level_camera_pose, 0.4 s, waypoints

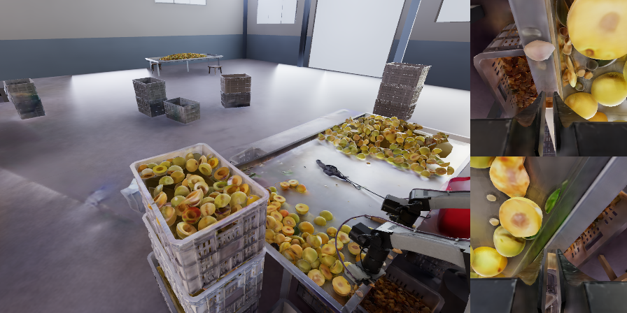R 708 843 736, 7 98 20, 93 1 -37, 9. L 493 844 554, -17 98 -13, -50 3 86, 8. Camera 915, 0 48 88, 100 0 0
R677711434507598520593501463009 L623711389483598487450503586008

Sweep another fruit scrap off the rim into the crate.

R673706426500597523600501493008 L632711395482598490444498583008
